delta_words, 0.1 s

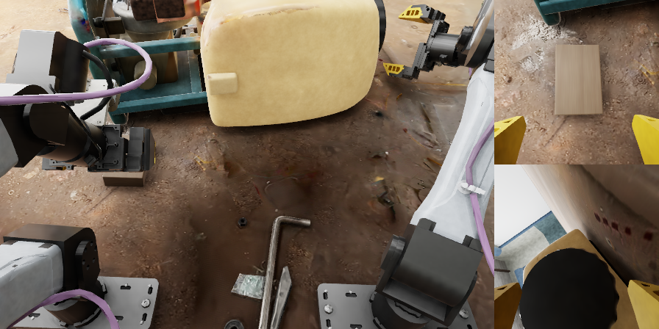R 336 415 714, -67 27 70, -21 83 -52, 93. L -213 403 364, 0 83 57, 100 0 1, 93. Camera 498, 0 76 65, 100 0 0

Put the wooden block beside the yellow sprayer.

R left 11 down 7 away 13 tipaway 0 L right 1 down 24 away 21 tipaway 5 cw 1
